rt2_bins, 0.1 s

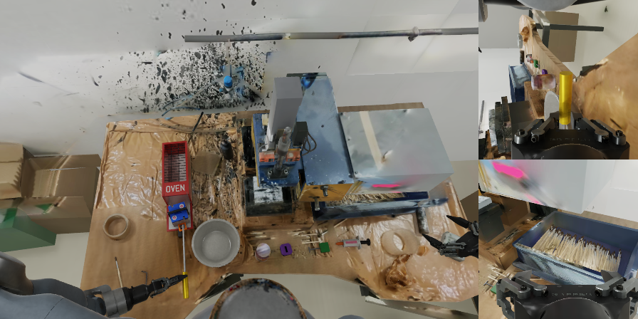R 293 -569 266, 71 41 -57, 48 -87 -3, 103. L 211 191 84, 34 -86 -38, -7 38 -92, 18. Camera 48 24 1187, 47 -3 -88, -5 -100 1

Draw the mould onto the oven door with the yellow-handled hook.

0 128 128 128 128 128 128 0 127 128 145 128 128 128 255
